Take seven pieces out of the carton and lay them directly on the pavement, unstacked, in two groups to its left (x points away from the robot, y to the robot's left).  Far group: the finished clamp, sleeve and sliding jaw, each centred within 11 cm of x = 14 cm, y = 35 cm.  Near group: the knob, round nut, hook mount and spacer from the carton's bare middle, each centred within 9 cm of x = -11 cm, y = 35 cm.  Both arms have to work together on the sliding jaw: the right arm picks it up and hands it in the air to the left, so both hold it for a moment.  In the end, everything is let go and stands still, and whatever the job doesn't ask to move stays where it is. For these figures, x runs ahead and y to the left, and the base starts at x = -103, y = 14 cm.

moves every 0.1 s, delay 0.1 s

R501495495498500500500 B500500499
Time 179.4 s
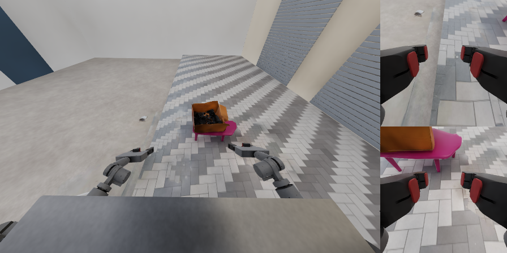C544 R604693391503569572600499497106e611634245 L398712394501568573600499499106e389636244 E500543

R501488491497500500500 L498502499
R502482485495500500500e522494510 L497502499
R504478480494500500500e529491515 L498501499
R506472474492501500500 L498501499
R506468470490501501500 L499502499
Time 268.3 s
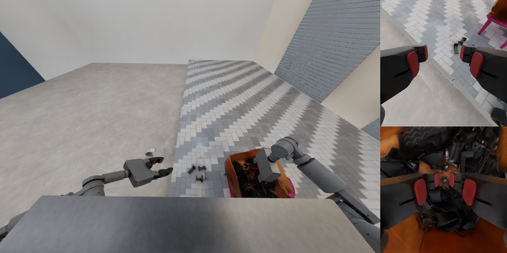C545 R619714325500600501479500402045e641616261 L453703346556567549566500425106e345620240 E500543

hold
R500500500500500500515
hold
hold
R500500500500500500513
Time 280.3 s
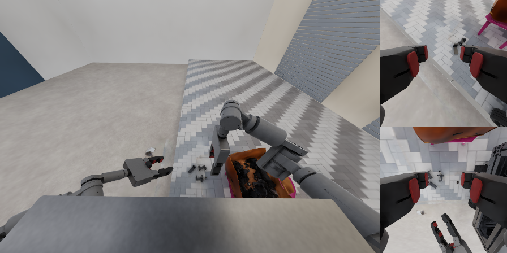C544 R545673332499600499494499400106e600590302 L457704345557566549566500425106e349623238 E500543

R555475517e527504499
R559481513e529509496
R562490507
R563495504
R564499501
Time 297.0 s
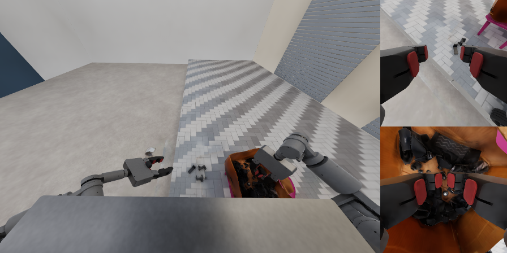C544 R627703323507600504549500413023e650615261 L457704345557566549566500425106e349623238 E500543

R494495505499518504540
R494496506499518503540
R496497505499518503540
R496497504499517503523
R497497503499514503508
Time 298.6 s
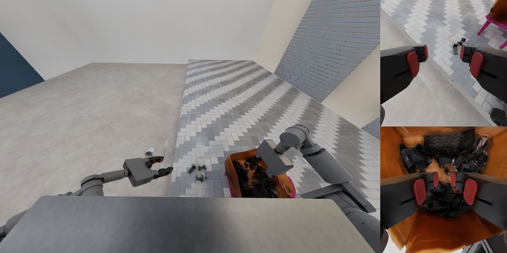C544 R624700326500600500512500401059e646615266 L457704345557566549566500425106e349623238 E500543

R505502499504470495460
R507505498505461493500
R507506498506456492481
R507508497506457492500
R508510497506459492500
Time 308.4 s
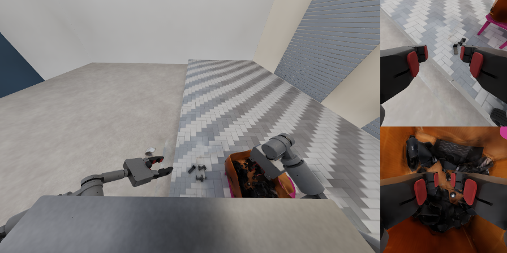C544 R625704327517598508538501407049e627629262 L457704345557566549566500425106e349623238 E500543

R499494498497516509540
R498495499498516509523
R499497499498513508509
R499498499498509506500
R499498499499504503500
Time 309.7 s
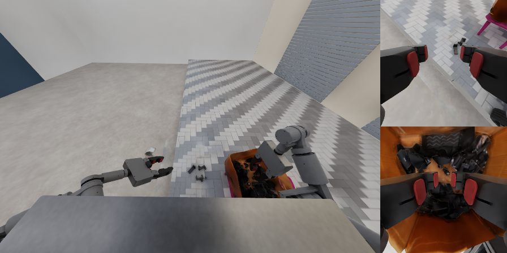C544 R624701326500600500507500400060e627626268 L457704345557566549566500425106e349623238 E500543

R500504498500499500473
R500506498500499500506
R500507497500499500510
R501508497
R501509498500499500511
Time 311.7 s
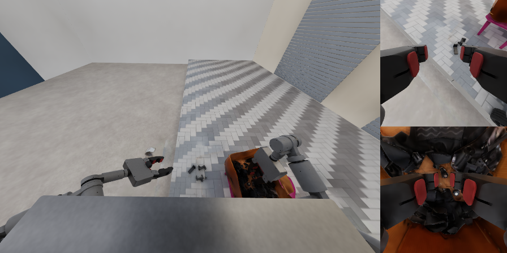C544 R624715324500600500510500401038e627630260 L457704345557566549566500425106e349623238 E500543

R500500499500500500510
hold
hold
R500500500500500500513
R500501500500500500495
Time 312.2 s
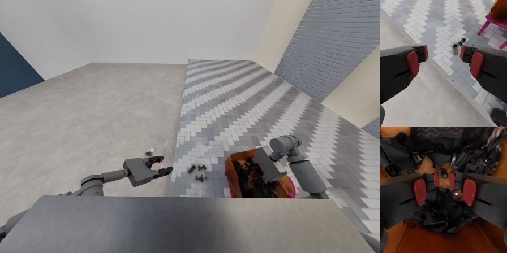C544 R624715324500600500510500401045e627630260 L457704345557566549566500425106e349623238 E500543

R500501500500500500495
R500501500500500500495
R500502500500500500495
R500503500500500500495
R499503500500500500495
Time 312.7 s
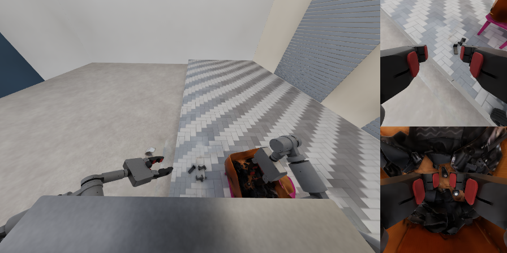C544 R624715324500600500510500401024e627630260 L457704345557566549566500425106e349623238 E500543

R500503500500500500495
R500503501500500500495
R500503500500500500496
R500502500
hold
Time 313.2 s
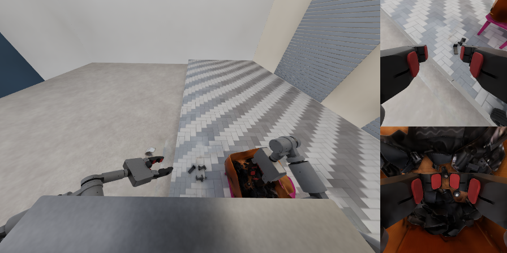C544 R624716324500600500510501401003e627630260 L457704345557566549566500425106e349623238 E500543

R500501500500500500509
R500499499
R500498499
R500496500
R500494500
R500491500
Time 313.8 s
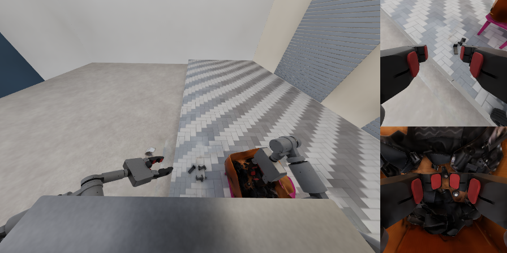C544 R625716324500600500510500401003e627630260 L457704345557566549566500425106e349623238 E500543

R500489501
R500486500
R500485500
R500491500
R500498500
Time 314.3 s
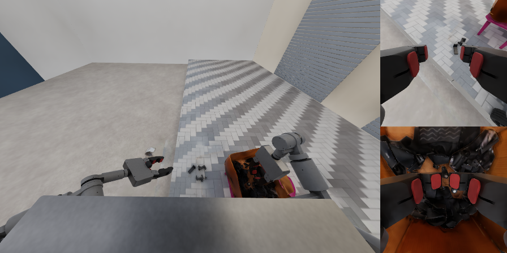C544 R624709324500600500511500401003e628629262 L457704345557566549566500425106e349623238 E500543

hold
hold
R497493502500501500500
R495487505
R492478508500503500500
R490472509500504500500
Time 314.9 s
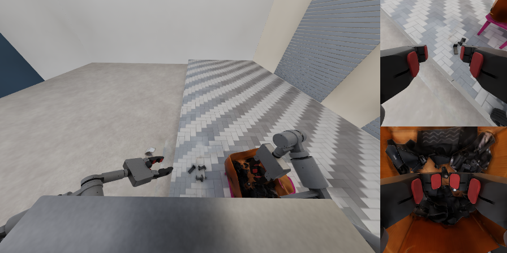C544 R624705325500600500509500400003e627627266 L457704345557566549566500425106e349623238 E500543

R487464512500504500500
R485459514500505500500
R481451517501506501500
R479445518500506501500
R470447518500506500500
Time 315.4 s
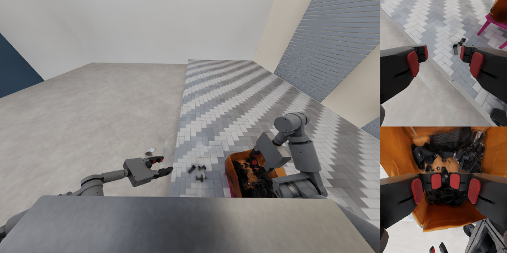C544 R617687330500600500501500400003e621620279 L457704345557566549566500425106e349623238 E500543

R461451517500506500500
R449464512500504500500e470473525
R441475509e468479518
R437489503
R435496502
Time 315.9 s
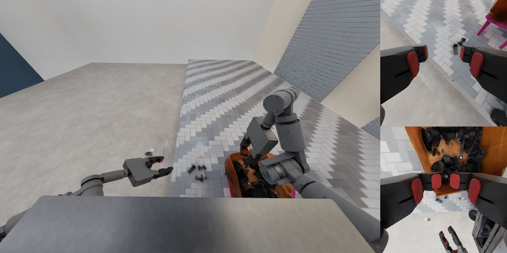C544 R595666338500600500492500400003e607606295 L457704345557566549566500425106e349623238 E500543

R434503499
R435506497e470494499
R439516490e476501494
R442524484
R453536477498499500500
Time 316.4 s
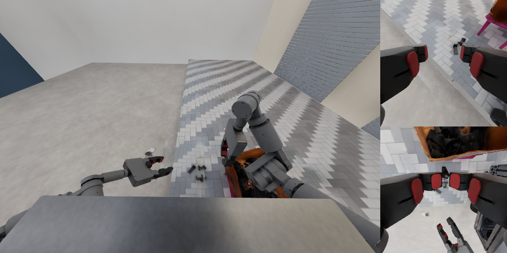C544 R559669336499600500493500400003e588604294 L457704345557566549566500425106e349623238 E500543

R461543473497499500500
R472549468497500500500e500525479
R481552466497500501500e510527479
R486554465497500501500
R488554464497500500500
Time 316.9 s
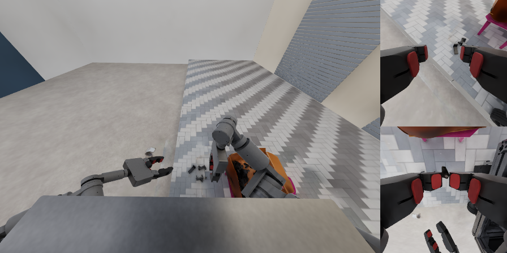C544 R542693321499600495493495400003e583615283 L457704345557566549566500425106e349623238 E500543

R489555465497500500500
R489555466496500500500e511518480
R491557469497501500500e513515483
R492558471
R495558476
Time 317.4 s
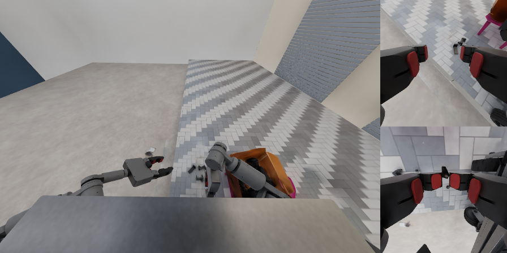C544 R536721304498599490493490401003e586626271 L457704345557566549566500425106e349623238 E500543

R497557482
R498550488
R499544492e501501498
R499535496e500498503
R500529498
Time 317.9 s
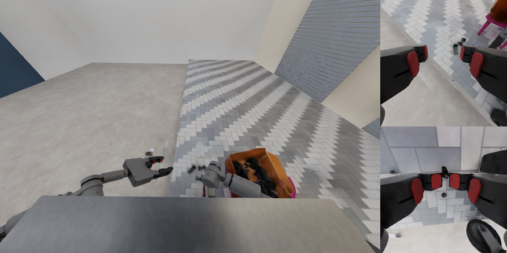C544 R535748297499599490493490401003e588630263 L457704345557566549566500425106e349623238 E500543

R500520500
R500513500
R498506500
R499502500e500497505
Re501498505
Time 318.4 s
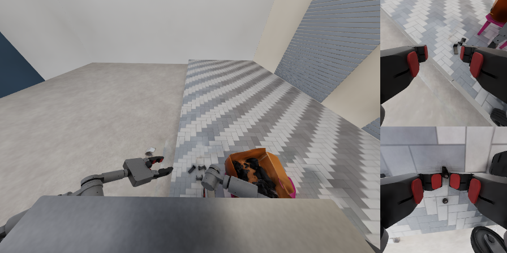C544 R535756296499599490493490401003e587630263 L457704345557566549566500425106e349623238 E500543

hold
hold
hold
R500500501500500500490
hold
R500499500500500500532
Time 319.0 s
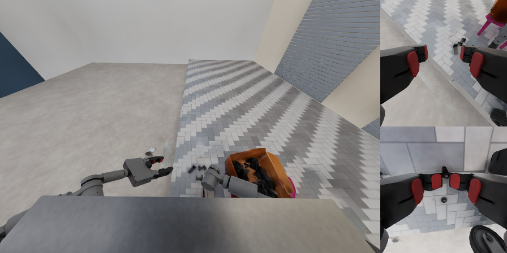C544 R535755296498599490493489401003e587629264 L457704345557566549566500425106e349623238 E500543

R500498500500500500532
R500496500500500500524e504497508
R500495500e506496510
R501491500
R500486500500500500512
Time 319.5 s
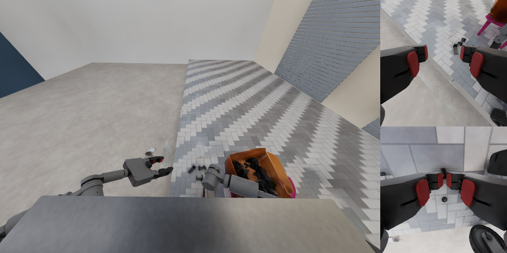C544 R535754297499599490493490401022e589629266 L457704345557566549566500425106e349623238 E500543

R501477501
R501471502
R501463506500500500516
R501457509
R503450515e504487522
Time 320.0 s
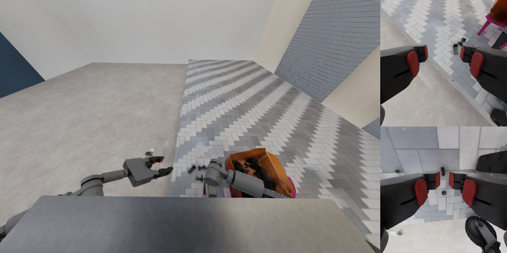C544 R535738298498599490493490401026e592627270 L457704345557566549566500425106e349623238 E500543

R505445519500500500524e502482527
R508444525501500499509
R509444528502500499520
R510445531502500500517
R510446532503500500528
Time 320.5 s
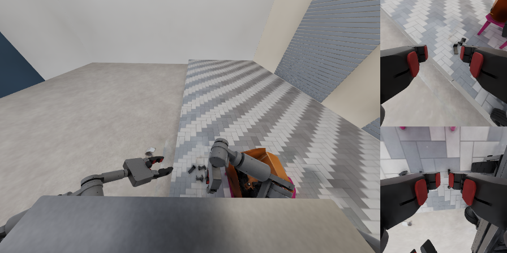C544 R539710310499600492493492401048e593618282 L457704345557566549566500425106e349623238 E500543

R511446533503500500517
R511447533503500500526
R514447533503500500518
R516447532503499500521
R526451529503499500519
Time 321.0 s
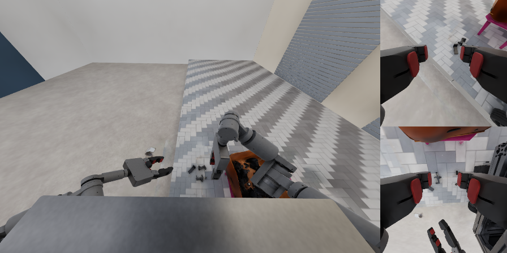C544 R545682327499600497492497400093e595604294 L457704345557566549566500425106e349623238 E500543

R534455526503500500516
R547464519502501499505
R555472513
R561484505
R563492500
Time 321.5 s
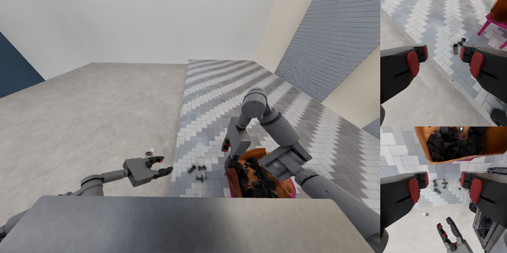C544 R564664337500600500492500400106e604595301 L457704345557566549566500425106e349623238 E500543

R564498495
R564500494
R563510493
R561518493
R554531492500496500500
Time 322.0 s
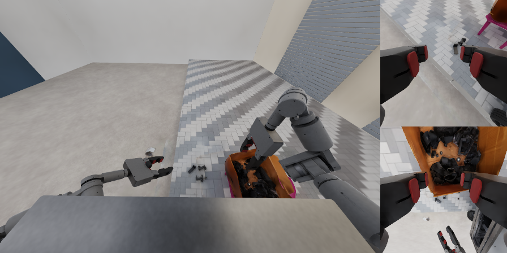C544 R597663335500600500493500400106e627598294 L457704345557566549566500425106e349623238 E500543

R547541493500491500500
R537547493499490500500
R530549493500491500500
R523545494500492500500
R520540495500493500500
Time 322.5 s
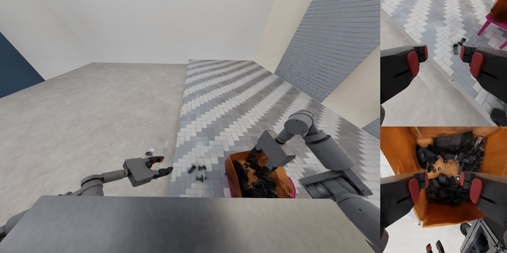C544 R620686330499600500508500400106e645607276 L457704345557566549566500425106e349623238 E500543

R516532497500494500500
R513526496500495500500
R508518498500497500500
R506512499
R503506500
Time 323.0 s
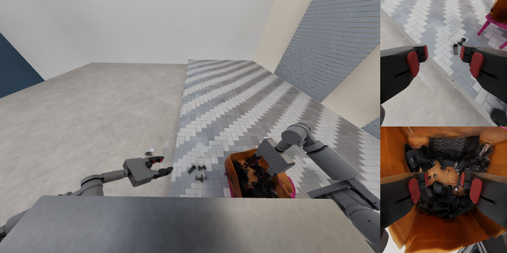C544 R626699329499600500516500401106e649611268 L457704345557566549566500425106e349623238 E500543

R501502500
hold
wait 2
R502500502500503504500
R504501503500507508500
R505501504499509509500
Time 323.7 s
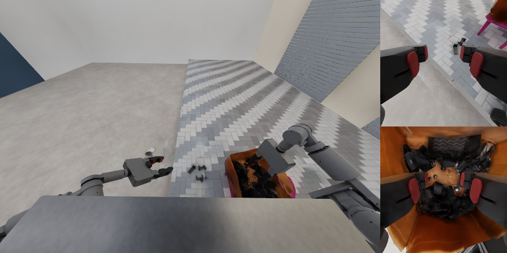C544 R627701329495600500514501401106e651611267 L457704345557566549566500425106e349623238 E500543

R504501503499509509500
R505500504499511509500
R506501504499511509500
R507501504499512509500
R507501503499512509500
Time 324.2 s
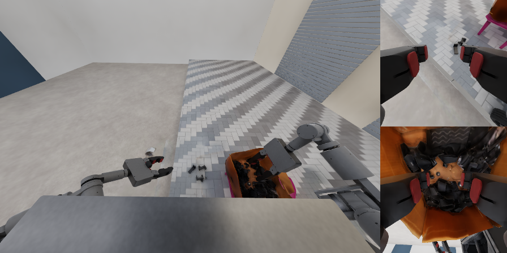C544 R627701332476597501501502400106e654609264 L457704345557566549566500425106e349623238 E500543

R505501502499509505500
R504501500499505501500
R503502499499503499500
R503502499499503499500
R504501500499503499500
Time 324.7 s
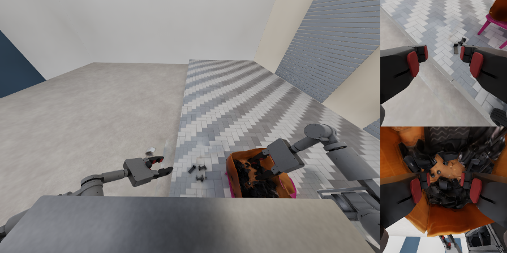C544 R627701333470595503495502400106e656609262 L457704345557566549566500425106e349623238 E500543

R504501500499503500500
R503501499499503500500
R503501499499503499500
R504501499499504499500
R504501499499504499500
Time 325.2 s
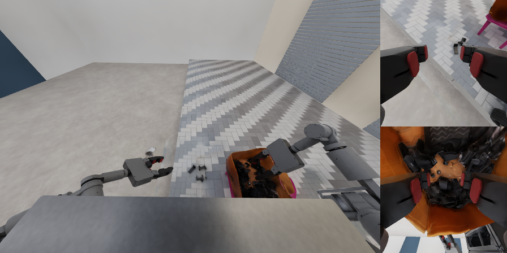C544 R627701333470595503495502400106e656609262 L457704345557566549566500425106e349623238 E500543

R503501499499503499500
R503501500499503500500
R504501500499503500500
R504501499499503499500
R503501499499503499500
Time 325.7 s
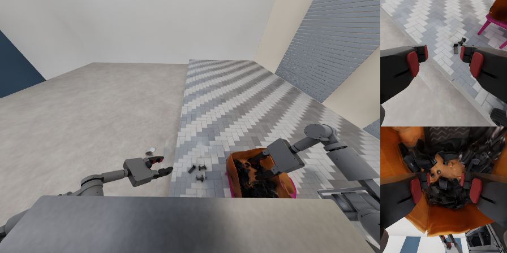C544 R627701333470595503495502400106e656609262 L457704345557566549566500425106e349623238 E500543

R503501499499503499500
R503501499499503499500
R503501499499503500500
R503501500499503500500
R503501500499503499500
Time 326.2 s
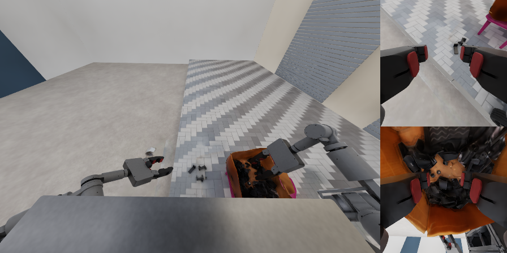C544 R627701333470595503494502400106e656609262 L457704345557566549566500425106e349623238 E500543

R503502499499503499500
R503501499
R504501499
R504501499
R503501500499502500492
R503501499499503499492
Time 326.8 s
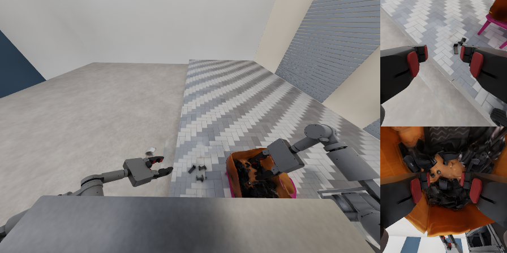C544 R628701333470595503494502400098e656609262 L457704345557566549566500425106e349623238 E500543

R503501498499503499484
R503502499499503500484
R504502497499502499484
R500500500500500500484
R500500500500500500488
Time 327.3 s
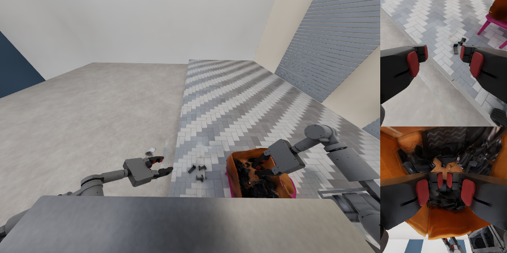C544 R630702332472596503490500400024e656609262 L457704345557566549566500425106e349623238 E500543

R500500500500500500484
R500500500500500500494
R500500500500500500486
R500500500500500500496
hold
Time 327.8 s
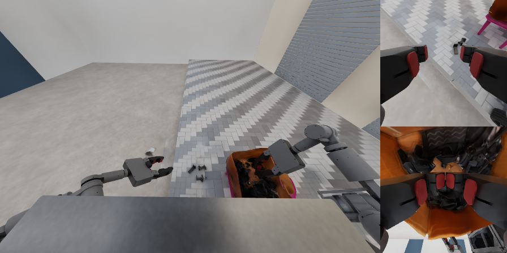C544 R630701332472596503491500400002e656609262 L457704345557566549566500425106e349623238 E500543

hold
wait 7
R500500500500497498500
R500500500500494497500
R501500500500489495500
R502500500500485493500
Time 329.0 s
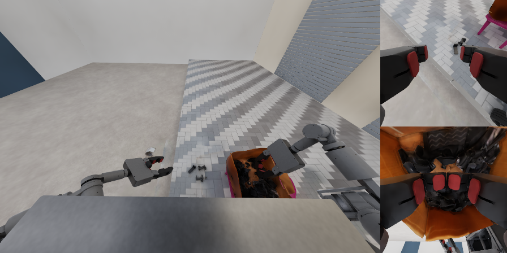C544 R630701332474597502494500400002e656609263 L457704345557566549566500425106e349623238 E500543

R503501499501484492500
R503502499501484491500
R503504499500488493500
R502505499500492496500
R501504499500496498500
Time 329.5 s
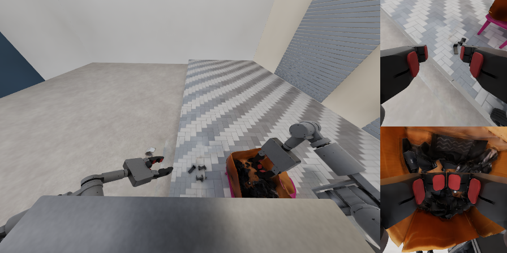C544 R631702331487599497521500402002e652608268 L457704345557566549566500425106e349623238 E500543

R501503500
hold
hold
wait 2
R500500500501500500536
R499501500501501501536
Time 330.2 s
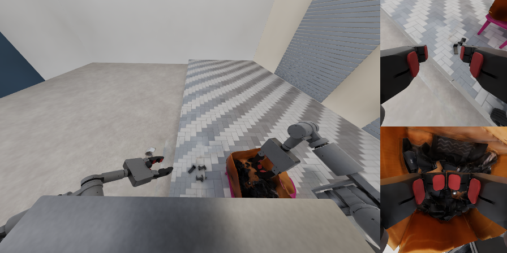C544 R632703331489599497524499403002e652608268 L457704345557566549566500425106e349623238 E500543

R499502500501501501533
R499503500
R500506500500500500506
R500507500500500500516
R499509500
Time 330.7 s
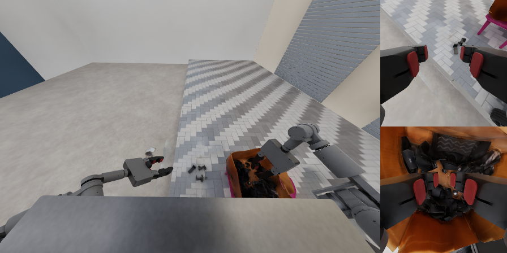C544 R631705331488599498523501403033e652609266 L457704345557566549566500425106e349623238 E500543

R499511500500500500512
R500512500
R500512500
R501511500500500500522
R500510501
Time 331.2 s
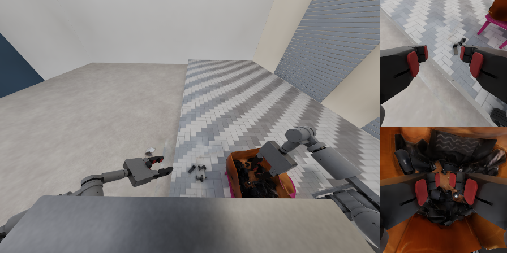C544 R631709331488599498523501403037e652610266 L457704345557566549566500425106e349623238 E500543

R501512501
R501514501
R501515501
R502516501
R500500500500500500500 B500500500
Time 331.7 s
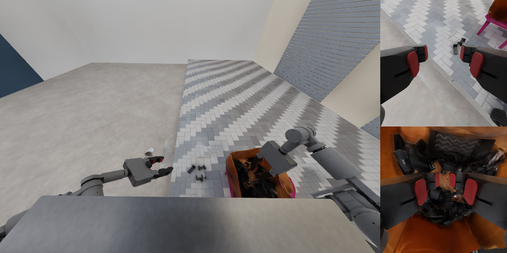C544 R631709331488599498523501403033e652610266 L457704345557566549566500425106e349623238 E500543

R500500500500500500506
R501493502501501500511
R500493501
R500497500500500500515
hold
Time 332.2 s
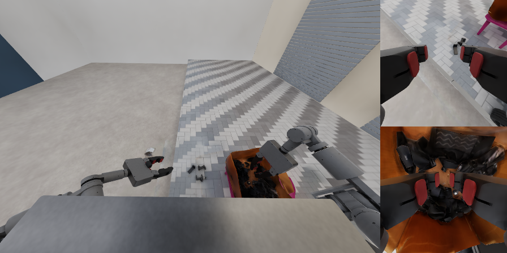C544 R629707331487599499523502403040e652610266 L457704345557566549566500425106e349623238 E500543

hold
R500500500500500500519
hold
R500500500500500500510
hold
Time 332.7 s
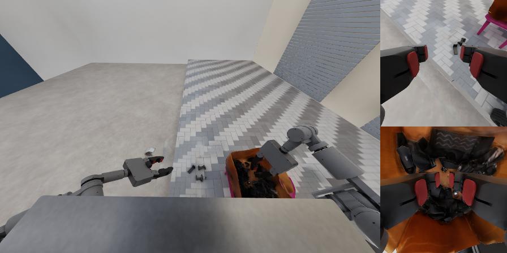C544 R629707331487599499523502403041e652610266 L457704345557566549566500425106e349623238 E500543

hold
R500501500500500500516
hold
R500500500500500500505
R500500500500500500518
